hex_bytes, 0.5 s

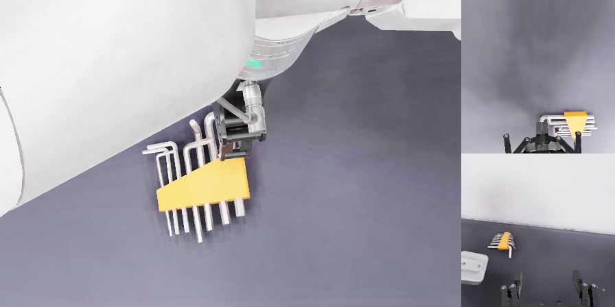R 221 560 157, -14 58 80, 99 1 17, 70. L -46 688 145, -17 98 -3, 15 0 -99, 0. Camera 718, -6 99 15, 100 6 0

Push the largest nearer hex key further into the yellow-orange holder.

80080080080080080000063B8737D07FD86E811FFF
